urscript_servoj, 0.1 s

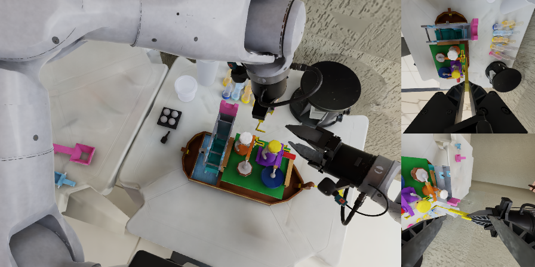R joints 6 -9 -31 -116 -37 -29 -17, 375 -95 354, 32 90 -28, -8 32 94, 82. L joints -32 -75 36 -88 104 -39 43, 432 -40 345, 4 -25 -97, 100 -3 5, 6. Camera 100 12 897, 37 13 -92, 34 -94 0
servoj([0.1040, -0.1577, -0.5417, -2.0193, -0.6470, -0.5020, -0.2913]) # right
rq_move(2) # right
servoj([-0.5600, -1.3038, 0.6362, -1.5300, 1.8161, -0.6804, 0.7529]) # left
rq_move(237) # left

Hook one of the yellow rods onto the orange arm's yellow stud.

servoj([0.1250, -0.0891, -0.5404, -2.0471, -0.4815, -0.5206, -0.1498]) # right
rq_move(0) # right
servoj([-0.4824, -1.3024, 0.6339, -1.5275, 1.7652, -0.6949, 0.6803]) # left
rq_move(255) # left
